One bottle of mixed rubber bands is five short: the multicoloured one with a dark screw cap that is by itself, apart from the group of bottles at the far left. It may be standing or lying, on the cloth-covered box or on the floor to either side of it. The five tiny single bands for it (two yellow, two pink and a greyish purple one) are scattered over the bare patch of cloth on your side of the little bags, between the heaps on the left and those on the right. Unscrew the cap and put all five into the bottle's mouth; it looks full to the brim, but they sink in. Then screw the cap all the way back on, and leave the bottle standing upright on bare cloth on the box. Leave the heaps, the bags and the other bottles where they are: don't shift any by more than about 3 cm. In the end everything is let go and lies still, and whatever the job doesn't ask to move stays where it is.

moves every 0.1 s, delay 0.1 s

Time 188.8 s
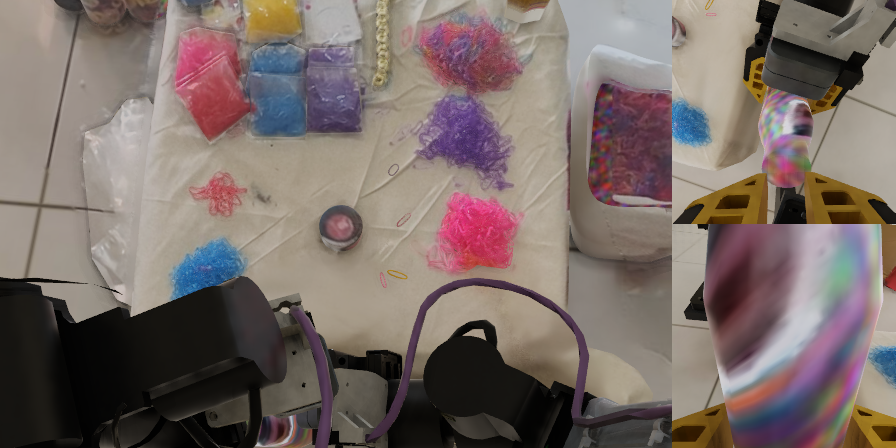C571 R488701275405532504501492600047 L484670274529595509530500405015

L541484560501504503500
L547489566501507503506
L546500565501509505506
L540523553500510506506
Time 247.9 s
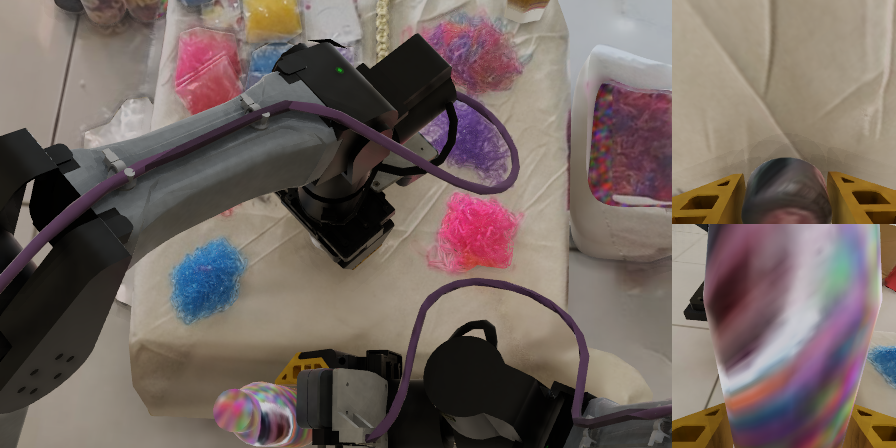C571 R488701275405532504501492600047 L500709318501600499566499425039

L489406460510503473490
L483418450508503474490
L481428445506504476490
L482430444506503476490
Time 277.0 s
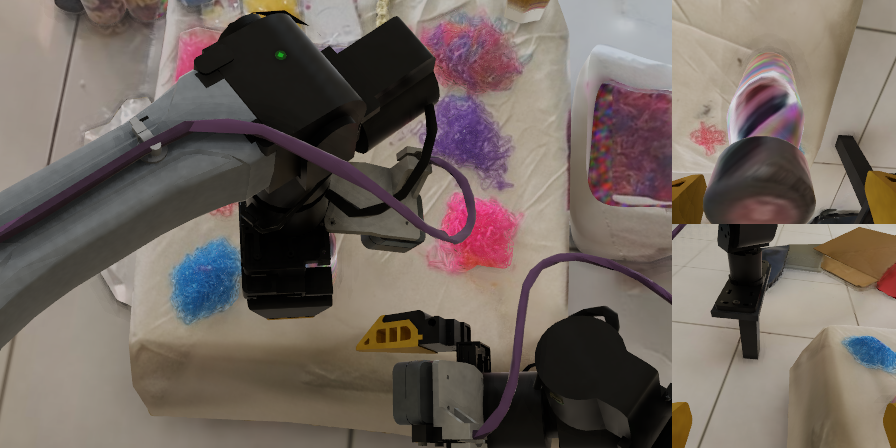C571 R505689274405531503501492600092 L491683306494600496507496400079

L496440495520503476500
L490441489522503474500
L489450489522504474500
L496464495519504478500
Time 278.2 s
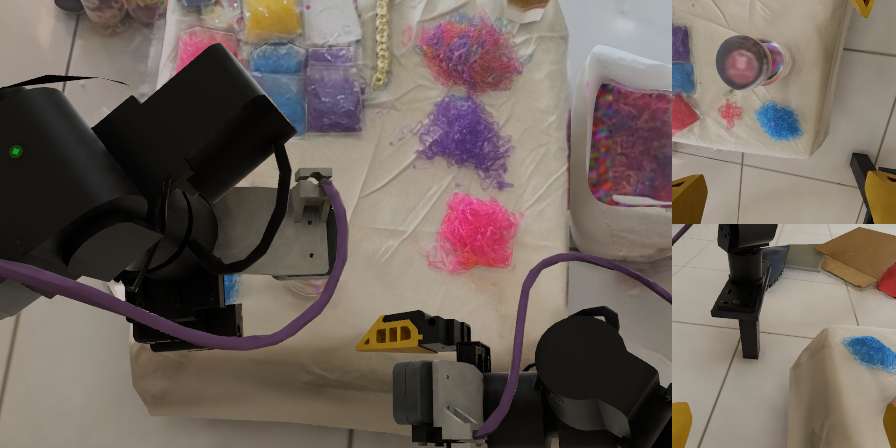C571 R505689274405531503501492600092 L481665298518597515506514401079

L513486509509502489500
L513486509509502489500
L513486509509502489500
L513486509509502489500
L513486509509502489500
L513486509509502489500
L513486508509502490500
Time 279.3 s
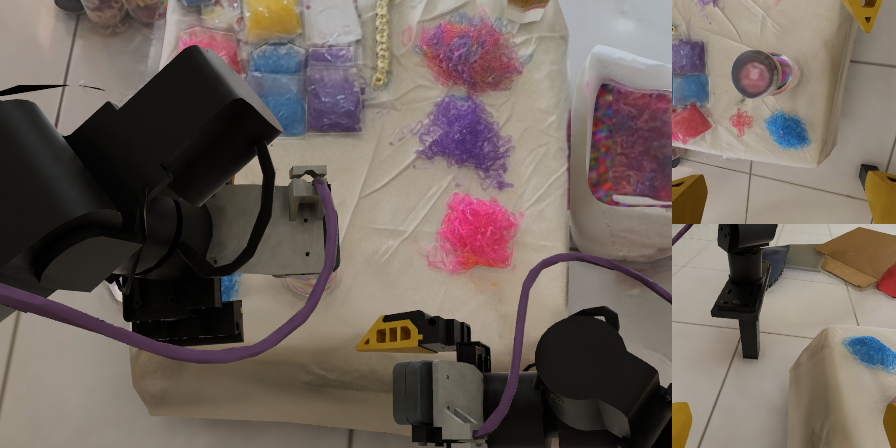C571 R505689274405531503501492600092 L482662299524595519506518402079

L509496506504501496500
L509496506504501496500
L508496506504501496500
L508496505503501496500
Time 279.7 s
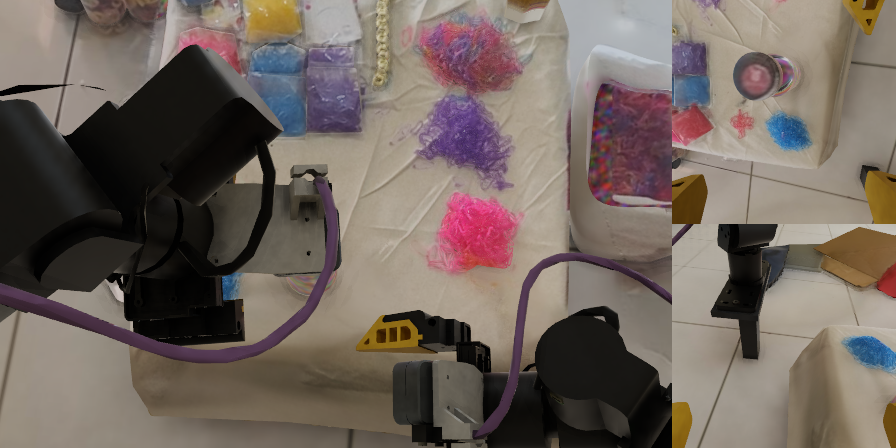C571 R505689274405531503501492600092 L483662299525595519506519402079

L508496505503501496500
L508496505503501496500
L508496505503501496500
L508496505503500496500
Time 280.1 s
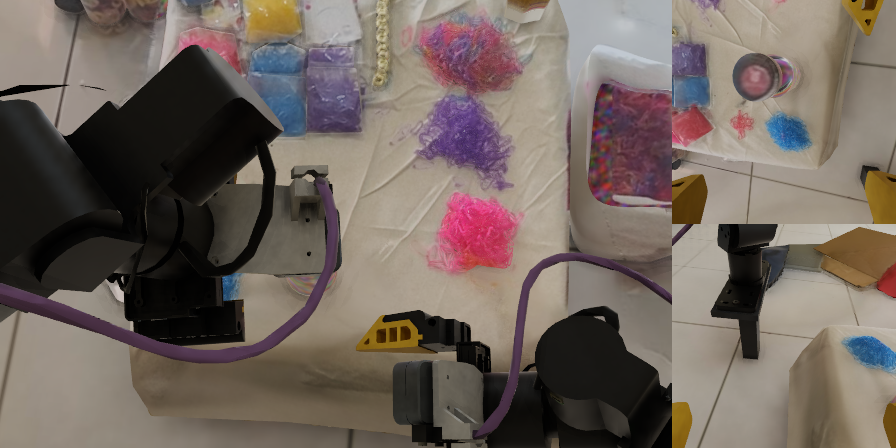C571 R505689274405531503501492600092 L483662299525595519505518402079

L508496505503500496500
L507496506504500496500
L507496506503500496500
L507496505503500496500
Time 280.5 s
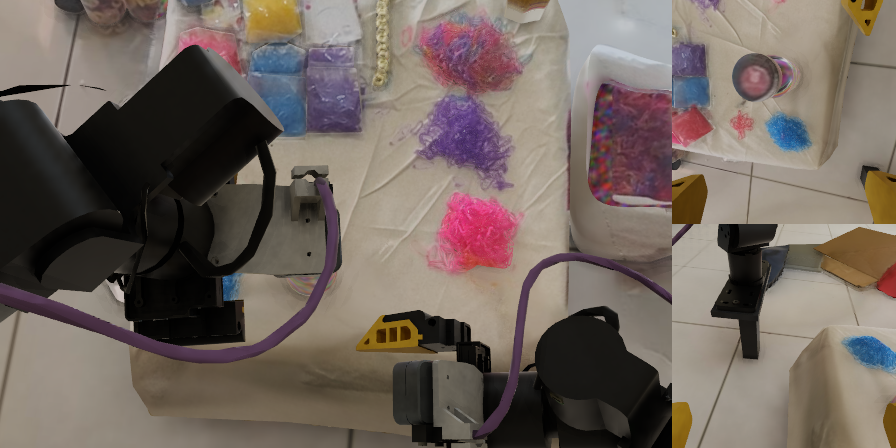C571 R505689274405531503501492600092 L483662299525595519505518402079

L507495505503500496500
L508495505504500496500
L508495505504500496500
L507495506504500496500
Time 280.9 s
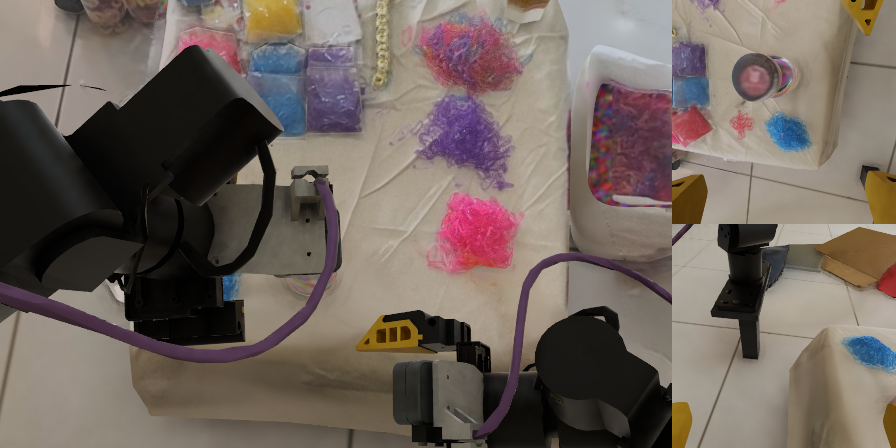C571 R505689274405531503501492600092 L483662299525595519506518402079

L507495505503500496500
done
